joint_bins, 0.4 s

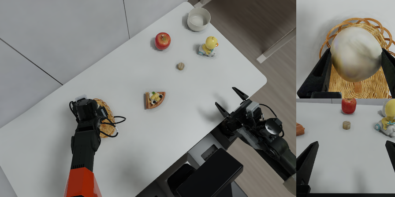R joints 0 1 -2 1 0 -2, 126 -338 116, 100 -1 -4, -1 -100 4, 92. L joints -30 121 -94 27 10 -12, 440 116 68, 56 -15 -81, -25 -97 0, 58. Camera 173 33 839, 20 -16 -97, -63 -77 0

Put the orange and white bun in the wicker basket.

128 128 128 128 128 128 255 128 129 130 126 128 127 197
